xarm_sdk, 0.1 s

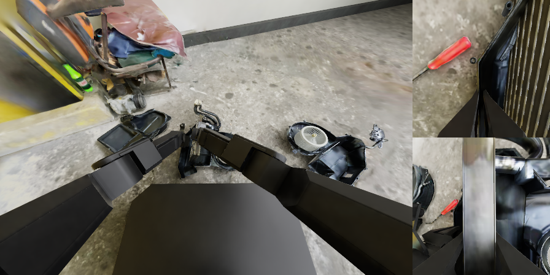R 601 72 102, 44 23 -87, -11 -94 -31, 31. L 580 170 39, 23 -2 -97, -9 -100 0, 6. Base. Camera 218 25 751, 50 0 -87, -1 -100 0
right.set_servo_cartesian([600.6, 71.8, 101.6, -160.3, -22.9, -14.5])
right.set_gripper_position(263)
left.set_servo_cartesian([580.4, 170.1, 38.8, 179.9, -13.3, -5.1])
left.set_gripper_position(51)
base.move(0.0, 0.0, 0.0)

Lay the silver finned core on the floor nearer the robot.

right.set_servo_cartesian([615.2, 84.4, 127.5, -158.0, -25.0, -14.5])
right.set_gripper_position(0)
left.set_servo_cartesian([582.7, 182.3, 37.8, 181.5, -13.7, -5.0])
left.set_gripper_position(0)
